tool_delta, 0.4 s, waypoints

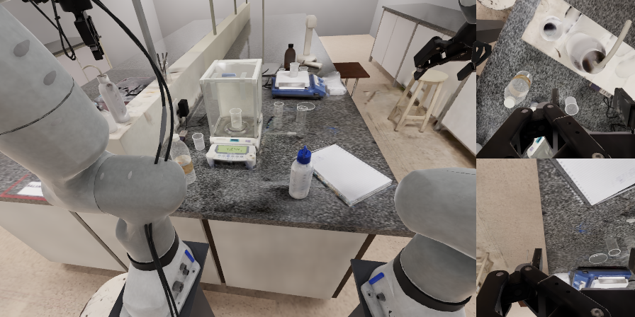R 460 225 523, 6 87 48, -98 -3 18, 88. L -442 159 720, 0 100 -1, -39 1 92, 58. Camera 629, -5 65 76, 100 7 0

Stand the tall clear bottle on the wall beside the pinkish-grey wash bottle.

L434423554499500448500
